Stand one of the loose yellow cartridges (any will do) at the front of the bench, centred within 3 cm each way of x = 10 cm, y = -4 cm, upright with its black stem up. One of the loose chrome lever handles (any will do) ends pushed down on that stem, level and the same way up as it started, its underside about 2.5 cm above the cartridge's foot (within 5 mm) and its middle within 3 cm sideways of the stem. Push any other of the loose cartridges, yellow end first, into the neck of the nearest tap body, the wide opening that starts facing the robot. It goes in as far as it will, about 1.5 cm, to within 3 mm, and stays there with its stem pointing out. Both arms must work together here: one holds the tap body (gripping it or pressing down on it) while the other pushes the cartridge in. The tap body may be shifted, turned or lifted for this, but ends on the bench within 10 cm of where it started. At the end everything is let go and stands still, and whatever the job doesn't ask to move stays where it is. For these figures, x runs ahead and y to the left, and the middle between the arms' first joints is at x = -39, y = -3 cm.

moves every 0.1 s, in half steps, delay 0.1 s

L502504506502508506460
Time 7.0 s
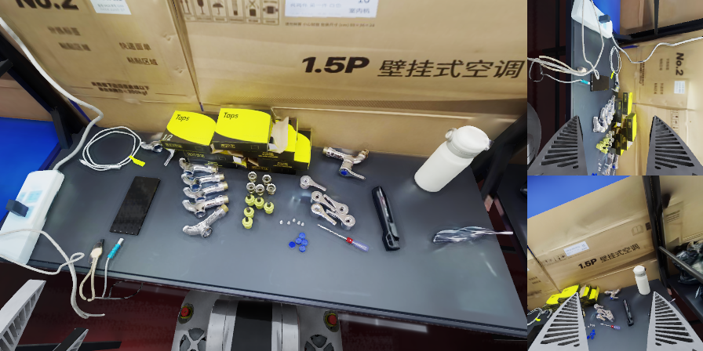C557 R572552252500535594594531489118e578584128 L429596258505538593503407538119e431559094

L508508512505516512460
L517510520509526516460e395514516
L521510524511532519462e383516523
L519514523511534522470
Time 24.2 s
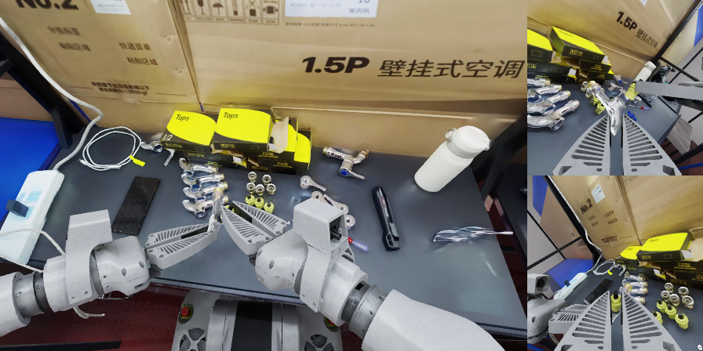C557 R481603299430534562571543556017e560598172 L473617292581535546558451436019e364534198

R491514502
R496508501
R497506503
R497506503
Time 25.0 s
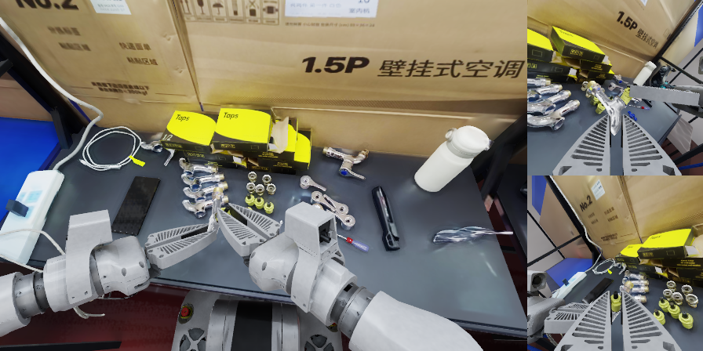C557 R480605300431534563572542555017e559598170 L473617292581536547559451436019e364534198

R490498503
R492500499506502508490
R495504497510502515490
R495508494507502518490
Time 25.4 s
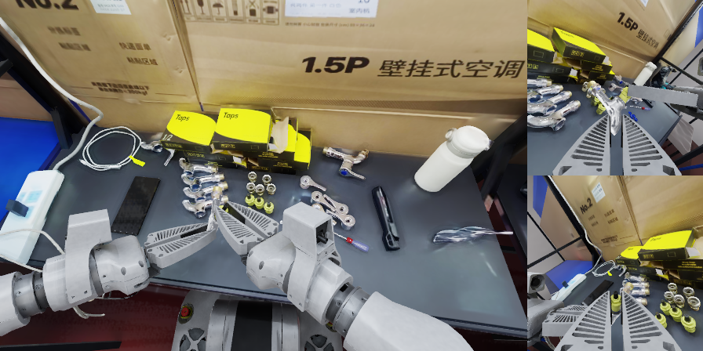C557 R479605301430529565570544556017e558599168 L472617293581535547559451436019e364534198

R498508494507502515490
R498506494506502513490
R498506494506502513490
R497506497506500510490
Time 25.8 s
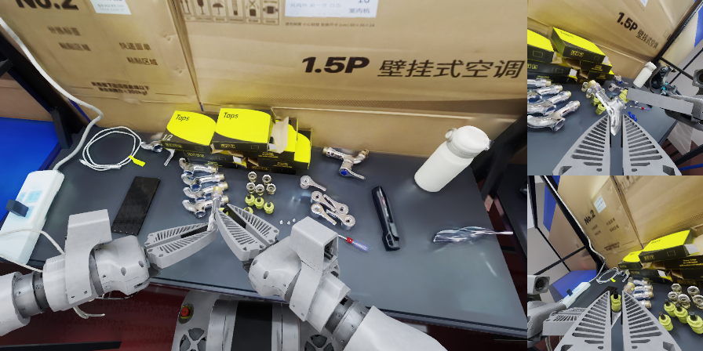C557 R479607300429519568567548557017e558599161 L473617292581535547559451436019e364534198

R499506496505500509490
R500504497504502507490
R497504497502502506490
R496504498
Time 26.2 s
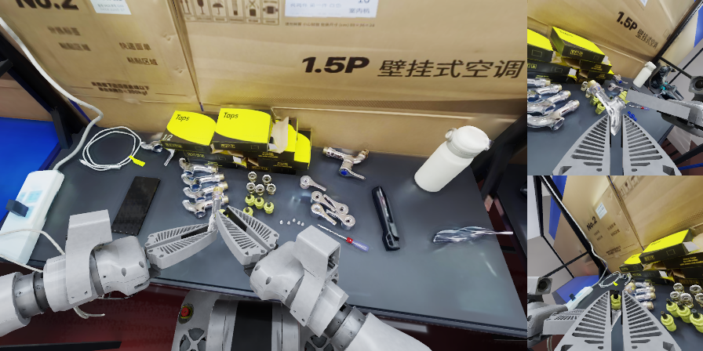C557 R479607299429513569565550558017e557599157 L473617292581535547558450436018e364534198

R496504498501500502490
R496504498503500503490
R496504498
R496506498
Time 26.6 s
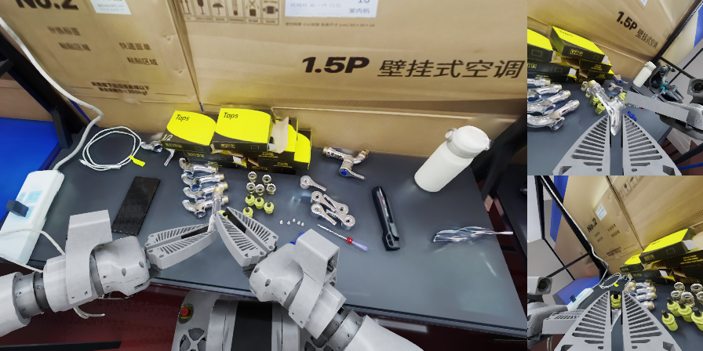C557 R479608299429511569564551558017e556599156 L473617292581535546558451436018e364534198

R496506498501500502490
R496506498
R496506498
R496504498
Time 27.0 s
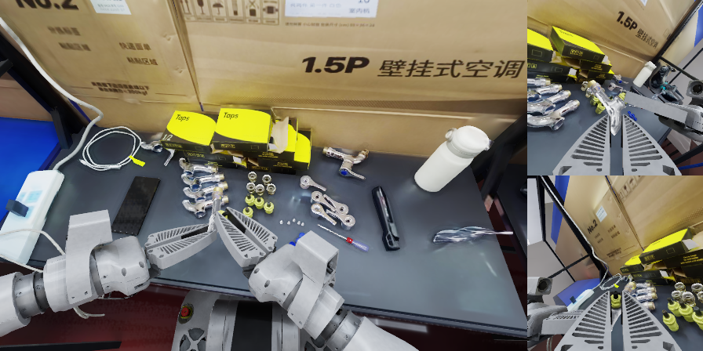C557 R479608299429510570563551558017e555599156 L473617292581535547558451436018e364534198

R496504498
R496504498
R496504498
R496504498
R497504497
R497504497
R499504498500498500514
R499504498500498500510
R505494496502498499508
R516486497
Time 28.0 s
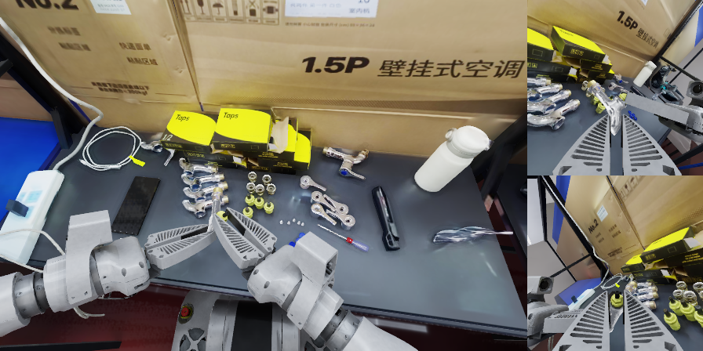C557 R478609299428509569563551559024e556599156 L473618292581536546559451436018e364534198

R528472492
R535464489
R528472489
R522482492
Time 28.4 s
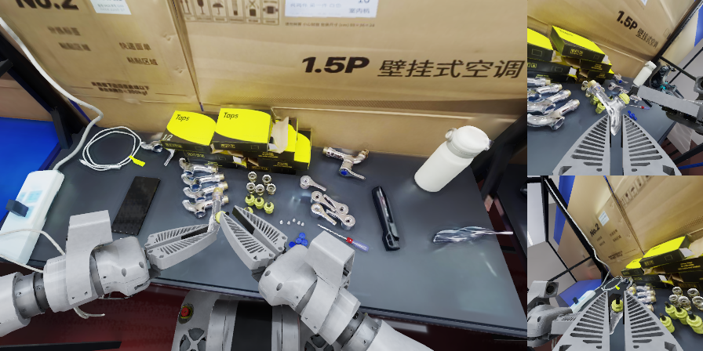C557 R483603297428509569563550559024e558599155 L473617292581536546558451436018e364534198

R513490497
R506494500
R503496500
R503496500
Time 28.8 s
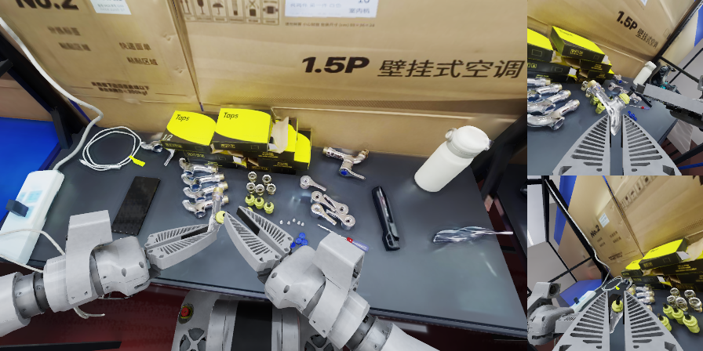C557 R485602296428509569563550559024e560598154 L473617292581535546558451436018e364534198

R503498500
R504498502
R504498502
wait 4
L493504498501506504490
L486510496499510508490
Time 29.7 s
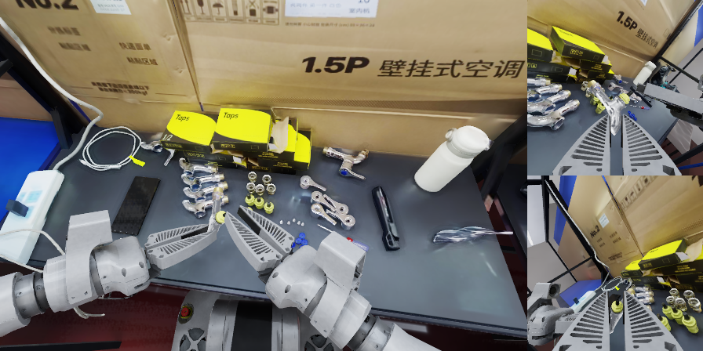C557 R485602297428510569563550559024e560598154 L473617292582535545557451434018e364534198

L472526495499518517490
L462532493498526523490
L456534495498528525490
L456532495498528525490
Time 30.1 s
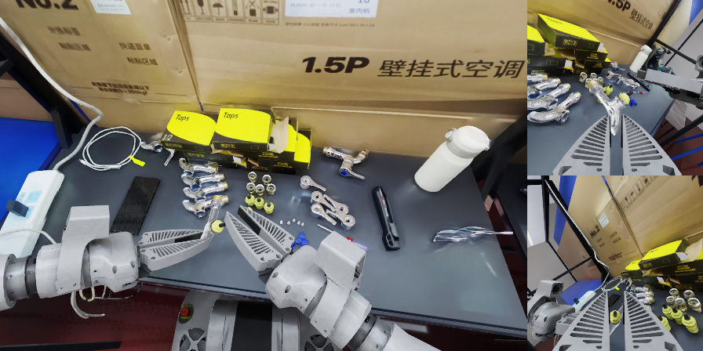C557 R485602297428510569563550559024e560598154 L467623289583547531552458425018e365533201

L458532494498528525490
L461530497497528524490
L476518500497516515490
L480516501499512514490e510510515
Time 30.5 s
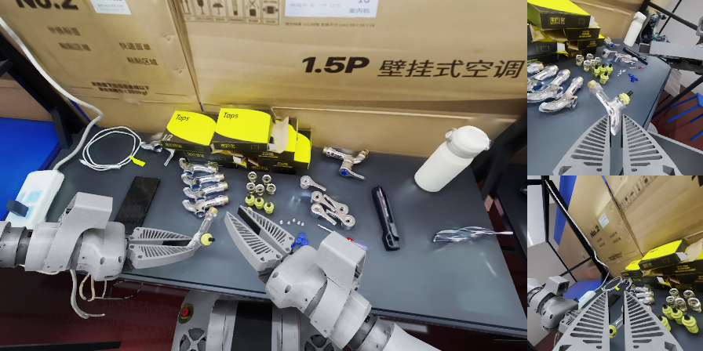C557 R485602297428510569563550559024e560598154 L460628288579559516544465417018e368532206

L476522494499516517490e510510515
L480528488497514515490
L488518495498508510490
L489514499506508516490
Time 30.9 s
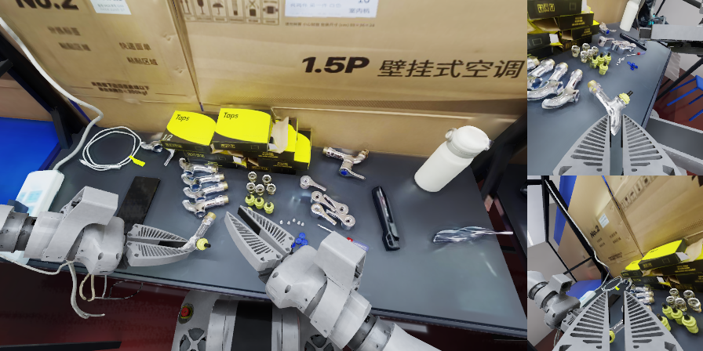C557 R485602297428510569563550559024e560598154 L457631287574567509538469413018e369533209

L486516499511510522490
L492510499509506516490
L491512502513504521490
L491516502519506528490
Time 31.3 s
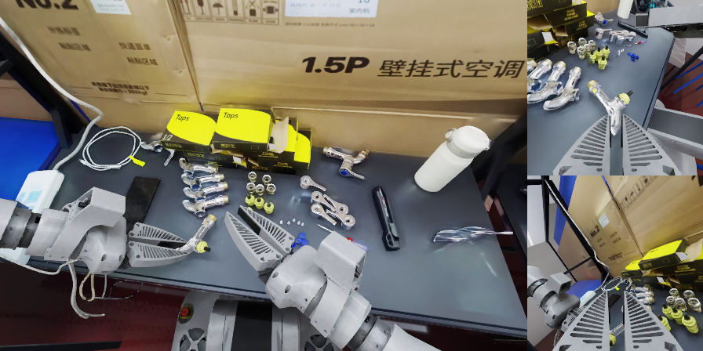C557 R485602297428510569563550559024e560598154 L455633288565575511537481409018e369531209

L496512498519506528490
L493512498516502525490
L493512498515500524490
L493510498515500524490
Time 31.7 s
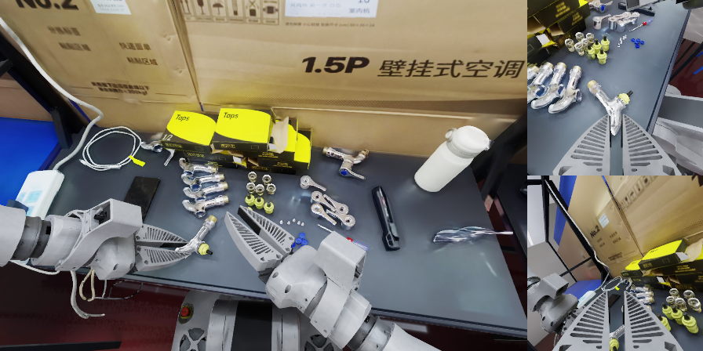C557 R485602297428510569563550559024e560598154 L455635288551584520536500407018e368530208

L493508498513500518490e498510494
L495506497508500512490e499514493
L495516491502500506490
L496512493
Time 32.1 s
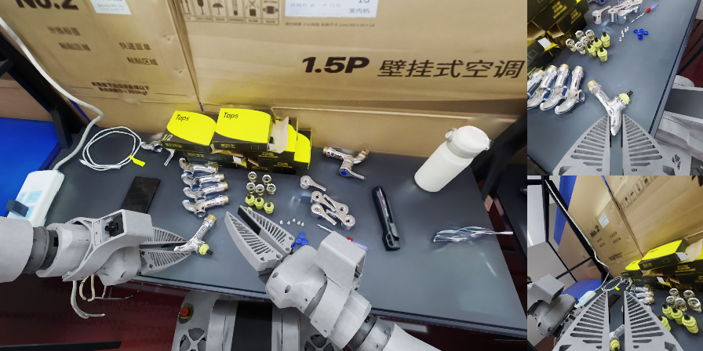C557 R485602297428510569563550559024e560598154 L455635288544586525535509407018e368530207

L494504500
L496502501
L496502501
L496502501
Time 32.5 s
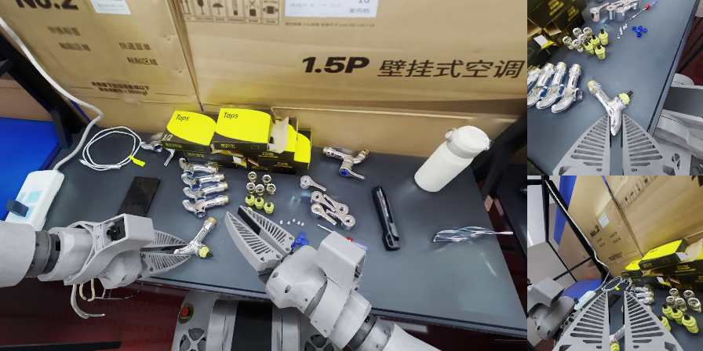C557 R485602297428510569563550559024e560598154 L455635288544586525535509407018e368531207

hold
hold
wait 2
R508508503496502495500e503500500
R534534513491508484500e518496506
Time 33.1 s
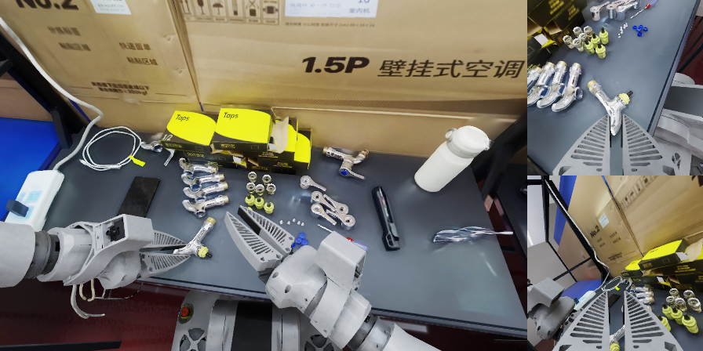C557 R486603297428511569564550558024e561598155 L454636288544586525535510407018e368531207

R574562521486514465500e536492511
R613578524483520449500e552486518
R643574520485522439500e561482522
R664560513488522437500e561478522
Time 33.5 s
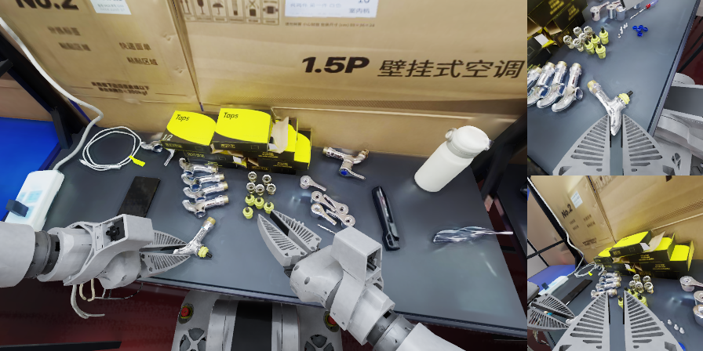C557 R507618301447540575584532543024e568596157 L454636288544586525535510407018e368531207

R667538507492522438500e555478521
R643516501494518447500e545480519
R591502499497512466500e530486514
R538496502501504486500e514494507
